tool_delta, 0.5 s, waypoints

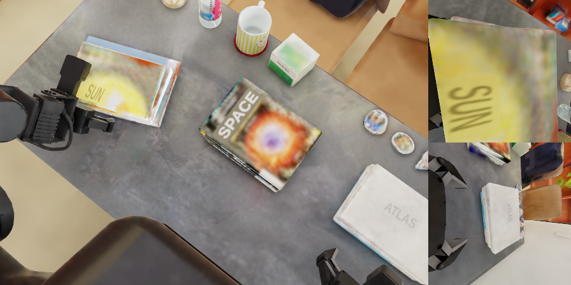R 288 830 -45, 50 73 47, 71 -3 -70, 107. L -294 905 310, 15 93 34, 92 -1 -39, 107. Camera 907, 0 97 26, 100 0 0

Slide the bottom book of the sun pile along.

R500500500500500500500 L545479520492499521500
